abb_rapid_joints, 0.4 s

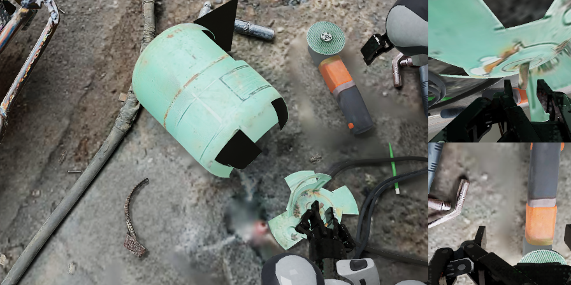R joints -14 11 11 -121 -3 132 -16, 569 -350 169, 0 0 -100, -20 98 0, 88. L joints 30 -64 -116 -153 -3 197 -70, 261 -146 60, 76 -28 -58, 50 83 25, 34. Camera 181 123 945, 31 -6 -95, -18 -98 0
T_ROB_R: MoveAbsJ [-14.5,11.0,10.8,-121.0,-3.3,132.3,-15.6], vmax, fine, tool0;
T_ROB_R: g_MoveTo 87.8;
T_ROB_L: MoveAbsJ [30.5,-63.7,-115.9,-152.9,-2.7,197.5,-69.9], vmax, fine, tool0;
T_ROB_L: g_MoveTo 34.0;

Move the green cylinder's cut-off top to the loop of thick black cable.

T_ROB_R: g_MoveTo 87.5;
T_ROB_L: MoveAbsJ [8.9,-55.5,-101.5,-161.9,-2.9,186.1,-65.7], vmax, fine, tool0;
T_ROB_L: g_MoveTo 34.4;
